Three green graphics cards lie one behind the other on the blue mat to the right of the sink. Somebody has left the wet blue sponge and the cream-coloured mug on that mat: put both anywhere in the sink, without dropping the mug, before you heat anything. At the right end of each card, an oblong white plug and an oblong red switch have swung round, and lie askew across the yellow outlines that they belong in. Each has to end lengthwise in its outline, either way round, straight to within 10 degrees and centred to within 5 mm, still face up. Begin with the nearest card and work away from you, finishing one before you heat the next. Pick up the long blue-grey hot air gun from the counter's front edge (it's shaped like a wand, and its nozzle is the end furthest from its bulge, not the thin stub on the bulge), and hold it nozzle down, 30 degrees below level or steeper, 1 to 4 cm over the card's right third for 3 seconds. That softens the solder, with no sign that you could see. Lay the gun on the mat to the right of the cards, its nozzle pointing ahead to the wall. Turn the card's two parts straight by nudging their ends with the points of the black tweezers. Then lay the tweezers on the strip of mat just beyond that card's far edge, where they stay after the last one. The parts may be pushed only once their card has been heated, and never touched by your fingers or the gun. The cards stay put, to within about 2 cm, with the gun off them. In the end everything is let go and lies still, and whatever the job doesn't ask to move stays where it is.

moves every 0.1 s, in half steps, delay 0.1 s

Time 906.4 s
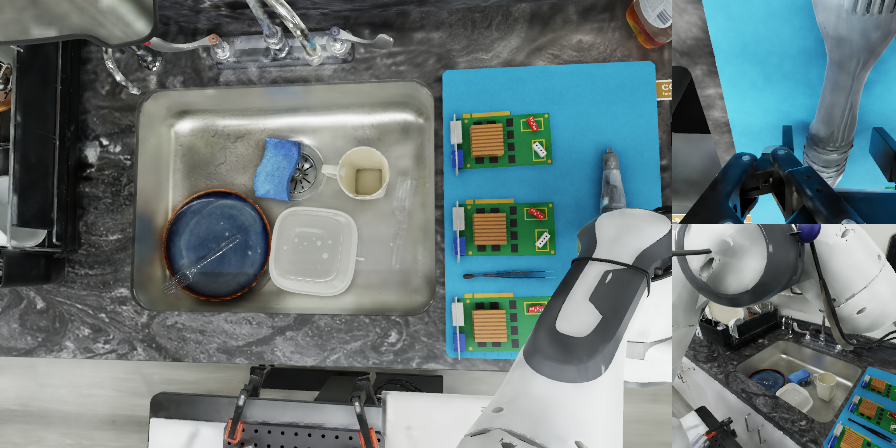C581 R579711264499590543400500499052e493591186

R500502503500500500460
R500502503500500500466
R500502503500500500466
R500502503500500500466
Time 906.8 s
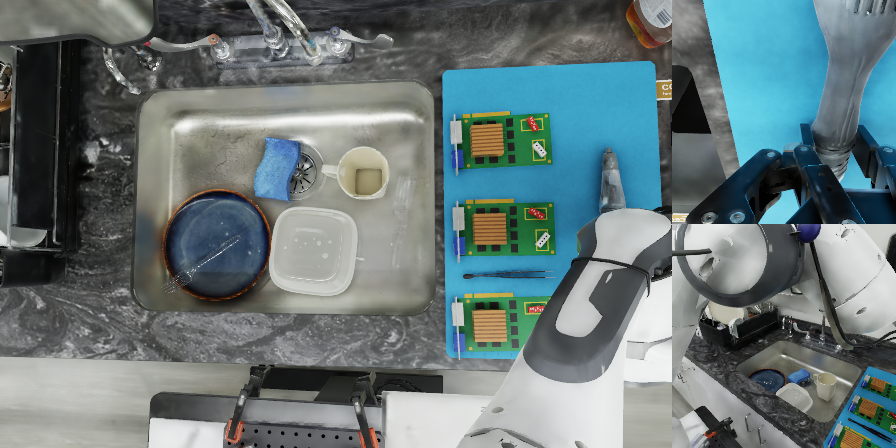C581 R579711265500590543400500499034e493591186

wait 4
R499488502494500501490
R499474502490500500490
R488446493479500501490
R481418485469502500490
R464400465460502501490
